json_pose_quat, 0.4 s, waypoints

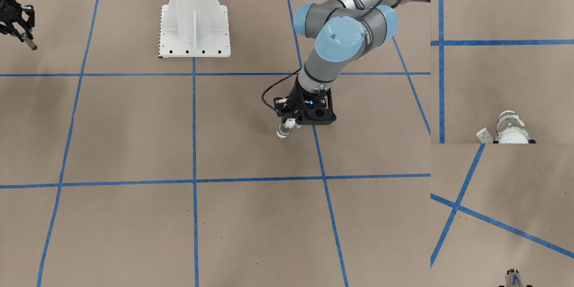R 149 -531 126, 0 0 -100, 38 -93 0, 26. L 465 270 133, 0 0 -100, -2 -100 0, 34. Camera 841 5 812, -41 6 -91, 5 100 5
{"right": {"position": [0.149, -0.531, 0.126], "rotation": [0.001, 0.982, 0.191, 0.000], "gripper": 0.026}, "left": {"position": [0.465, 0.270, 0.133], "rotation": [0.002, 1.000, -0.009, 0.000], "gripper": 0.034}}

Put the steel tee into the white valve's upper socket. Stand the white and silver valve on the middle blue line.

{"right": {"position": [0.234, -0.378, 0.160], "rotation": [-0.001, 0.982, 0.191, 0.000], "gripper": 0.000}, "left": {"position": [0.455, 0.111, 0.131], "rotation": [0.001, 1.000, -0.008, -0.001], "gripper": 0.000}}
